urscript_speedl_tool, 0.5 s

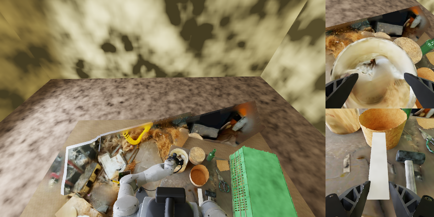R 310 1324 123, 7 74 67, 100 0 -10, 33. L 131 1185 488, 40 72 57, 90 -22 -37, 82. Camera 1444, -1 71 70, 100 1 0

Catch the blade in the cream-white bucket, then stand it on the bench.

speedl(in_tool([0.000, 0.000, 0.000, 0.00, 0.00, 0.00]), a=5) # right
rq_move(255) # right
speedl(in_tool([0.022, -0.150, 0.006, 0.43, -0.13, 0.07]), a=5) # left
rq_move(0) # left
